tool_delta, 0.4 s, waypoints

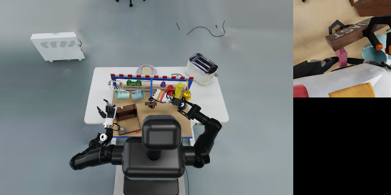R 71 1124 640, -36 93 11, -86 -38 33, 12, tips -43 125 186, -51 167 198, -51 123 149, -71 125 142, -93 128 136. L -318 1014 545, -63 -67 39, 49 5 87, 62, tips -1 123 174, 1 206 183, 17 140 131, 32 150 122, 53 158 115. Camera 1299, 0 86 51, 100 0 0

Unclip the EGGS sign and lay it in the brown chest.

R498503498505500496488t500500500i500500500 L500500500500500500505t500500500i500499500l500500500
